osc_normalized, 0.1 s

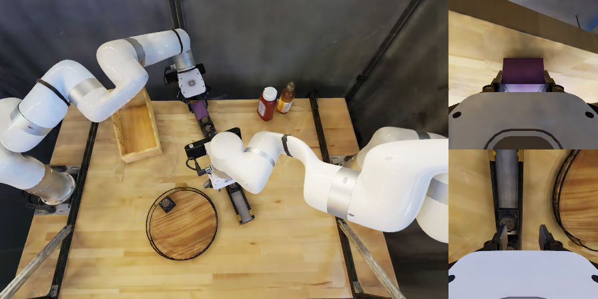R -35 -71 102, 1 1 -100, -36 93 0, 48. L 325 28 27, -63 -22 -74, 34 -94 0, 54. Camera -285 -63 890, 43 -1 -90, -4 -100 -1

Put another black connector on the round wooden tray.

[0.008, -0.024, -0.080, 0.003, 0.001, 0.006, -0.10, 0.000, 0.000, 0.000, 0.000, 0.000, 0.000, 0.72]
